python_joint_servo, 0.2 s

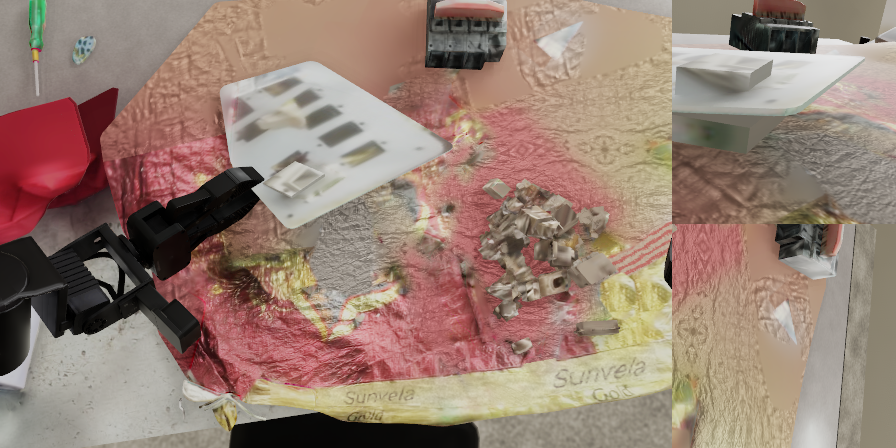R joints 22 -9 -30 -153 9 68 53, 369 -338 172, 78 21 -59, 26 -97 0, 103. L joints -7 66 -51 -102 -35 -8 17, 404 169 30, 68 -66 -32, -36 9 -93, 26. Camera 164 14 846, 24 5 -97, 10 -99 -2
right.servo_j([0.389, -0.152, -0.527, -2.675, 0.159, 1.190, 0.923])
right.gripper.move(0.103)
left.servo_j([-0.124, 1.160, -0.899, -1.786, -0.618, -0.145, 0.294])
left.gripper.move(0.026)

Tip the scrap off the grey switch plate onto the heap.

left.servo_j([-0.093, 1.260, -0.886, -1.829, -0.609, -0.179, 0.350])
